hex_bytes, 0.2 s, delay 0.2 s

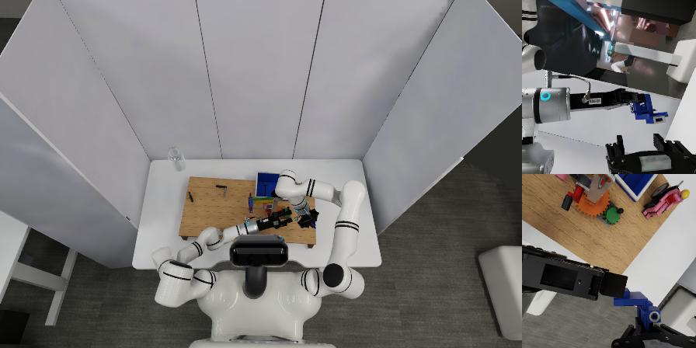R 233 1202 434, 41 91 -12, 76 -26 60, 7. L 136 1202 465, 95 -6 29, 13 96 -24, 51. Camera 1510, 2 87 48, 100 -2 0

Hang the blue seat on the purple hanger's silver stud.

81A7C17B08A77DF9A0FFF8057FE801800800800258
